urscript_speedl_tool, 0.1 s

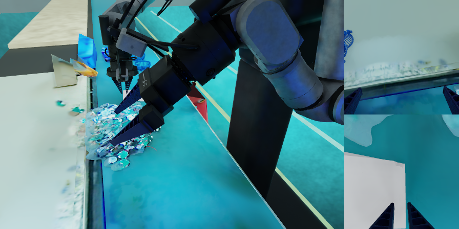R -202 463 936, 0 100 0, -99 0 -16, 18. L -98 244 368, -80 59 -14, -14 5 99, 103. Camera 481, 0 52 85, 100 0 0

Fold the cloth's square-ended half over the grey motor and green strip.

speedl(in_tool([0.000, 0.000, 0.000, -0.03, -0.01, 0.03]), a=5) # right
rq_move(255) # right
speedl(in_tool([0.000, 0.000, 0.000, 0.00, 0.00, 0.00]), a=5) # left
rq_move(0) # left
